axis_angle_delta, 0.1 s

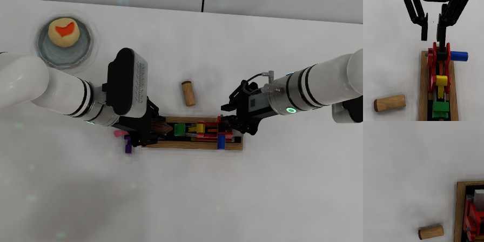R 346 -53 105, -1 49 -87, -100 -1 0, 14. L 327 72 48, 0 -50 -87, -100 -2 1, 26. Camera 159 19 910, 21 1 -98, 5 -100 0

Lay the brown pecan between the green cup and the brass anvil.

right position: 0.0 0.0 0.0
left position: -0.1 0.1 -0.4; gripper: 2.2
